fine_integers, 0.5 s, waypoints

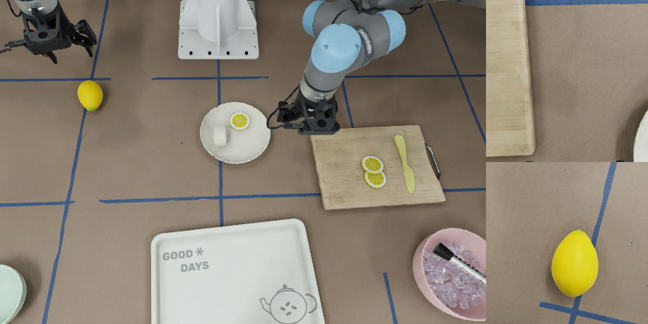R 240 -385 139, -7 -3 -100, 24 -97 1, 87. L 432 208 91, -8 1 -100, -2 -100 -1, 73. Camera 854 -1 801, -41 7 -91, 6 100 5
23984,-38518,13916,30962,3782,-1077,8687,43181,20813,9055,-31333,248,1190,7295

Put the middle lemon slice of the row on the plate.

23985,-38521,13908,30960,3772,-1091,8748,50679,38776,10580,-31276,165,2513,7995
